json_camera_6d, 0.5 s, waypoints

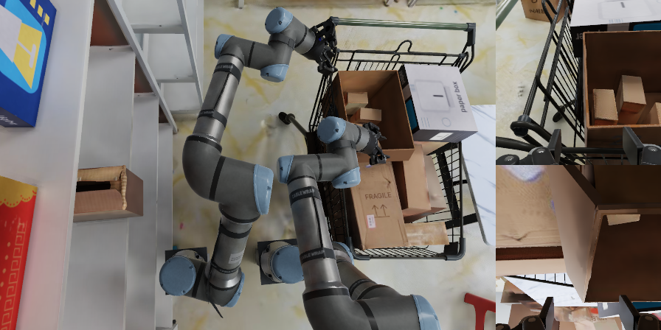R 462 -57 1003, 77 13 62, -6 -96 27, 63. L 303 -363 1051, 71 15 68, 6 96 -28, 60. Camera 1863, 5 -26 -96
{"right": {"position": [0.462, -0.057, 1.003], "rotation": [-0.633, 0.246, 0.734, -0.059, -0.961, 0.271], "gripper": 0.063}, "left": {"position": [0.303, -0.363, 1.051], "rotation": [0.698, -0.240, -0.675, 0.060, 0.959, -0.278], "gripper": 0.060}}

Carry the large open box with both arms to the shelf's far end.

{"right": {"position": [0.473, -0.055, 1.013], "rotation": [-0.631, 0.238, 0.738, -0.053, -0.963, 0.265], "gripper": 0.051}, "left": {"position": [0.322, -0.359, 1.070], "rotation": [0.697, -0.239, -0.676, 0.060, 0.959, -0.277], "gripper": 0.049}}
